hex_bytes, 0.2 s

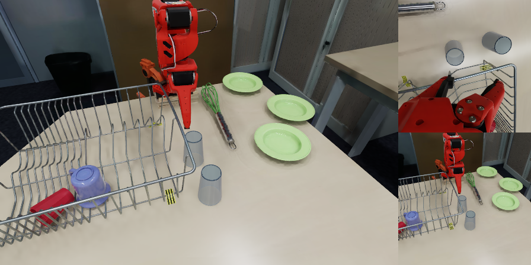R -22 251 335, 3 99 -14, 14 -14 -98, 53. Camera 382, 1 66 75, 100 -1 0

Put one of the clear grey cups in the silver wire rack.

88F77B87B8238117397F2
